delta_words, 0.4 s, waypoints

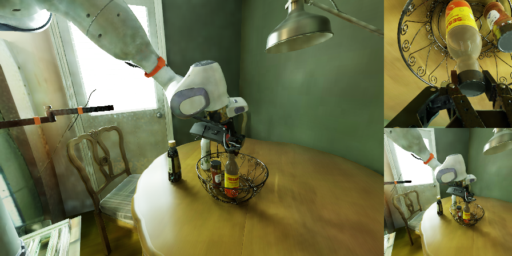R 142 258 558, 32 91 28, -67 0 74, 36. Camera 469, -1 27 96, 100 5 0

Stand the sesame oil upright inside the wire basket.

R right 2 down 3 tipaway 0 close 28
